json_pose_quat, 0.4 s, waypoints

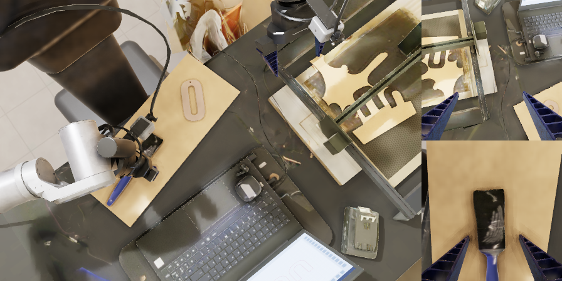R 237 -78 23, -6 25 -97, 97 25 1, 79. L 347 318 222, 56 -16 -81, -24 -97 3, 103. Camera 452 -25 863, -15 14 -98, 66 75 0
{"right": {"position": [0.237, -0.078, 0.023], "rotation": [0.100, -0.607, -0.784, -0.082], "gripper": 0.079}, "left": {"position": [0.347, 0.318, 0.222], "rotation": [0.050, 0.945, -0.114, 0.302], "gripper": 0.103}}

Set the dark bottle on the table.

{"right": {"position": [0.236, -0.078, 0.022], "rotation": [0.102, -0.605, -0.785, -0.081], "gripper": 0.078}}
